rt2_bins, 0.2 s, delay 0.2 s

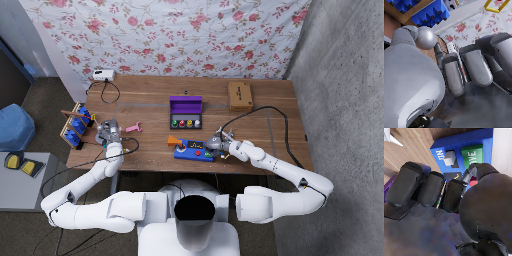R 381 -107 78, 0 -1 -100, -85 -52 0, 0, tips -48 -160 222, -50 -164 224, -21 -142 134, -1 -145 130, 17 -145 120. L 500 514 143, 28 96 -9, 95 -26 15, 33, tips -77 147 216, -79 194 217, -35 150 115, -16 152 116, 7 158 113. Camera -142 16 1306, 49 -2 -87, 0 -100 2

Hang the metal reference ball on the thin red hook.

0 128 128 128 128 128 128 255 128 128 128 128 128 128 128 128 128 128 128 128 128 128 128 128 131 125 128 128 128 255 128 128 128 128 128 128 128 128 128 128 128 128 128 128 128
